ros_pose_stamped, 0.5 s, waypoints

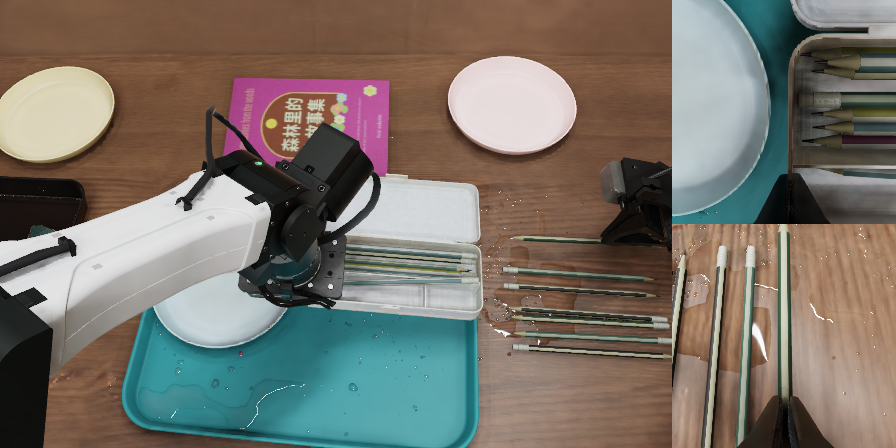R 395 -308 54, 4 58 -81, 100 -5 1, 5. L 312 61 92, 23 1 -97, -6 -100 -2, 2. Camera 1 -14 729, 52 5 -85, 4 -100 -4
right_pose: {position: {x: 0.3953, y: -0.3082, z: 0.0545}, orientation: {x: -0.688, y: -0.658, z: -0.227, w: 0.207}}
right_gripper: {position: 0.0049}
left_pose: {position: {x: 0.3122, y: 0.0612, z: 0.0915}, orientation: {x: -0.993, y: 0.029, z: -0.116, w: 0.009}}
left_gripper: {position: 0.0020}

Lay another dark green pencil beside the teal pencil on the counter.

right_pose: {position: {x: 0.3862, y: -0.3062, z: 0.0220}, orientation: {x: -0.691, y: -0.654, z: -0.217, w: 0.221}}
right_gripper: {position: 0.0013}
left_pose: {position: {x: 0.3122, y: 0.0613, z: 0.0915}, orientation: {x: -0.993, y: 0.029, z: -0.116, w: 0.010}}
left_gripper: {position: 0.0000}
